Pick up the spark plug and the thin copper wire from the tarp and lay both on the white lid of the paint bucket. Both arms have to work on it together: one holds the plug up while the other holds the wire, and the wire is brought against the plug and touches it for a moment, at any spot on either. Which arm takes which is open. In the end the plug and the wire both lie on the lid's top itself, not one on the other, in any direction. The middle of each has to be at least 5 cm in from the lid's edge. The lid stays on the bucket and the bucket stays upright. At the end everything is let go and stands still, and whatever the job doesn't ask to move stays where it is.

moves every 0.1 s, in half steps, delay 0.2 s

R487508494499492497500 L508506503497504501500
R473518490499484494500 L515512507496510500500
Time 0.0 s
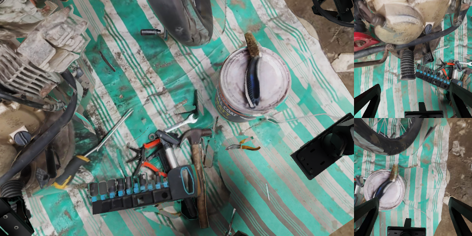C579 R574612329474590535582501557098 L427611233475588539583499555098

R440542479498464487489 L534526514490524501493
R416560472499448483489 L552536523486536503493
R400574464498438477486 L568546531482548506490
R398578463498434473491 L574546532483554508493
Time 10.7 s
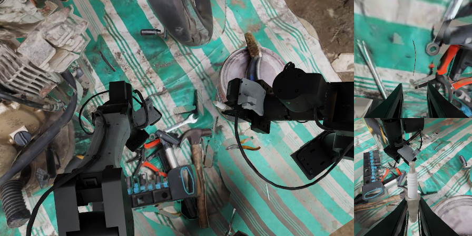C579 R528651285426566513518500598017 L467705277500600497570497428035

R499482502500502507490 L497496508
R501482503500502507490 L499502506
R501482503500502507490 L500508504
R499482502500502507490 L500510500
R501482503500502507490 L502516497
R501482503500502507490 L503522492
R501482503500502507490 L502522489
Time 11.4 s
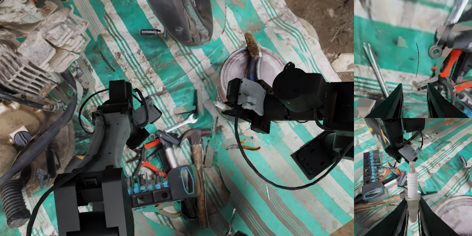C579 R528651285426566513518500598017 L467705279500600500570499428035

R501482503500502507490 L501524487496500500493
R501482503500502507490 L502526485496500500493
R499484502500502504490 L502526482493500500500
R499488502 L504528479493500500500
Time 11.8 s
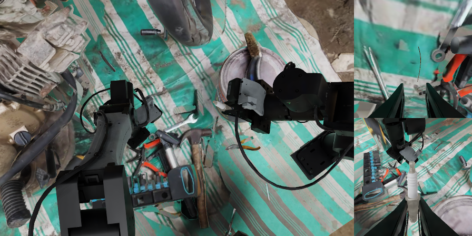C579 R528650285425565513518500598017 L467707280500600501570501428029

R499492502 L504528479493500500500
R499492502 L501526479493500500500
R497492501 L500528477493500500500
R497492501 L500530477493500500500
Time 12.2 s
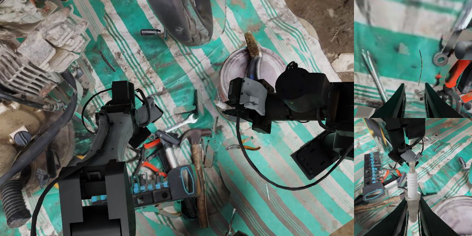C579 R528650285425565513518500598017 L468709280500600501569501428029

R497492501 L499528476493500500500
R499492502 L501530472491500499500
R499492502 L500532474491500499500
R499492502 L500530474491500499500
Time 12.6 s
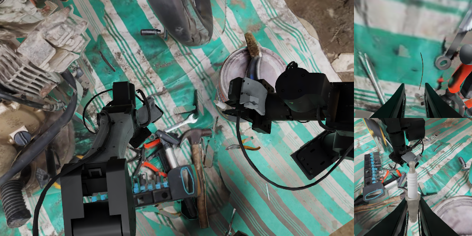C579 R528650285425565513518500598017 L468711281500600502569501428029

R497492501 L500530474491500499500
R497492501 L500530477493500500500
R497492501 L500528477493500500500
R499492502 L500528474493500500500
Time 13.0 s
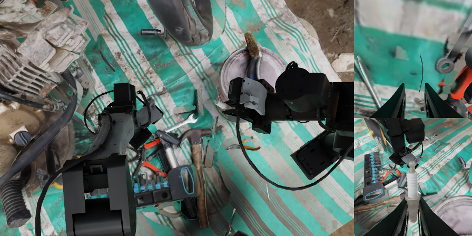C579 R528650285425565513518501598017 L468714280500600501569501428029

R499492502 L500530474493500500500
R497492501 L501528472491500499500
R497492501 L501530472491500499500
R497492501 L500500500500500500500
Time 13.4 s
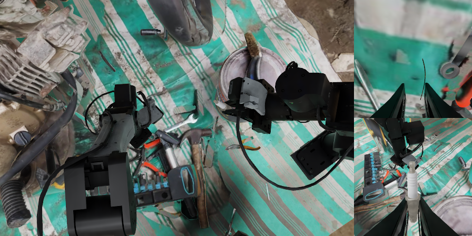C579 R528650285425565513518501598017 L468716281500600502569501428029

R497492501
R497492501 L500498500
R497492501
R497492501 L500500500500500500472
R499492502 L500500500500500500472
R499492502 L501500498500500500493
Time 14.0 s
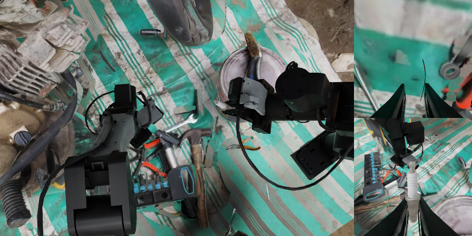C579 R528650285425565513518501598017 L468716281500600502569501428008

R497492501 L501500498
R497492501
R497492501 L499500497
R497492501
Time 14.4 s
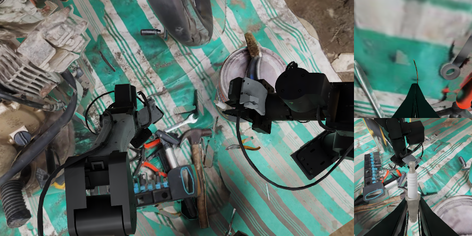C579 R528650285425565513518501598017 L468716281500600502569501428001

R497492501
R497492501 L499490497
R497492501 L499480497
R497492501 L500446496
R497492501 L502412497
R496492502 L511366505507500500500
R496492502 L523336512512500500500
R496492502 L537350516509488489500
R497492501 L546378517505474480500
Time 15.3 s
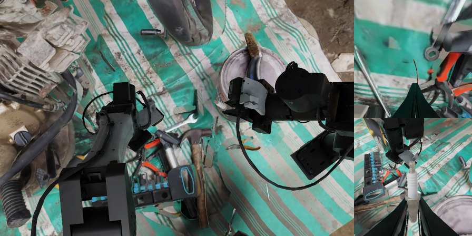C579 R528650285425565513518501598017 L470702276500600496569497428001

R497492501 L551408508498460466500
R497494501 L557420503491452457500
R497494501 L565416505491446450500
R497494501 L573412508492444448500
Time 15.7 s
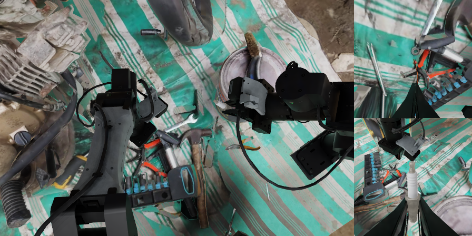C579 R528649285425565513518501598017 L477687277513599493578485439001

R497496501 L577408505491442447500
L578402504489440446500
L578398506490440444500
L580396505488440443500
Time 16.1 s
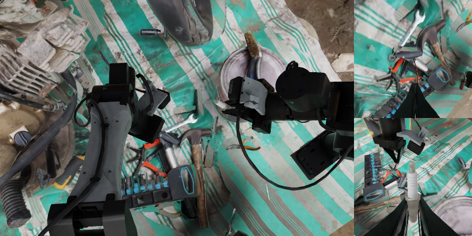C579 R528649285425564514518501598017 L488678276538592492585462465001

L578400499484442443500
L576408491479442442500
L574416487481450448500
L578416485479458454500
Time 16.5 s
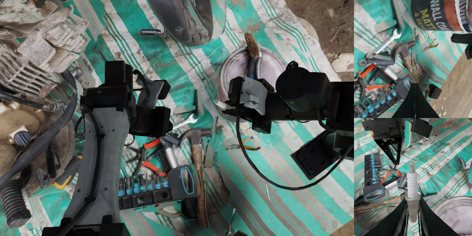C579 R528649285425564514518501598017 L498667278558581501581442489001

L587412486485472467500
L589410489488484478500
L575424490490490486500
L558436498495492492500
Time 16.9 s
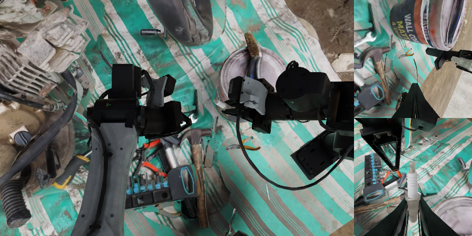C579 R528649285425564514518501598017 L512656278572569509568427508001

L529448502499494494500
L512456503503496495500
L501464503507496497500
L498468499506498499500
